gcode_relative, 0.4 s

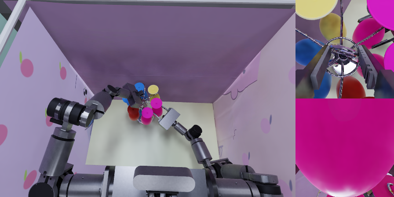R 481 -6 238, 63 77 8, -77 64 -5, 71. L 509 88 349, 24 -52 -82, -91 -42 1, 29. Camera 52 38 1330, 42 2 -91, 3 -100 -1

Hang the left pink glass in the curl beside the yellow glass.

T1 G91 G1 X2.2 Y-16.6 Z-1.2 A2.2 B1.7 C-0.1 S29.6
T2 G91 G1 X0.0 Y0.0 Z0.0 A0.0 B0.0 C0.0 S22.3
